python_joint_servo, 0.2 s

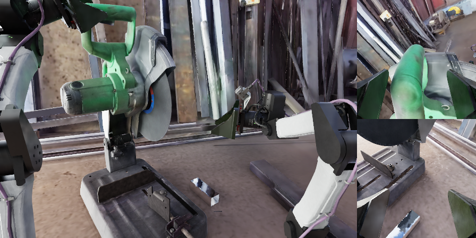R joints -11 77 48 30 -69 1, 363 -220 271, 53 85 0, 85 -53 -2, 86. L joints 0 108 138 26 62 -28, 386 150 642, 25 -89 39, -83 -41 -39, 86. Camera -321 118 577, 90 -26 -35, -27 -96 1
right.servo_j([-0.190, 1.352, 0.835, 0.518, -1.210, 0.011])
right.gripper.move(0.086)
left.servo_j([-0.003, 1.886, 2.414, 0.455, 1.088, -0.485])
left.gripper.move(0.086)

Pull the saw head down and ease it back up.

right.gripper.move(0.087)
left.servo_j([-0.015, 1.930, 2.432, 0.377, 1.069, -0.458])
left.gripper.move(0.087)
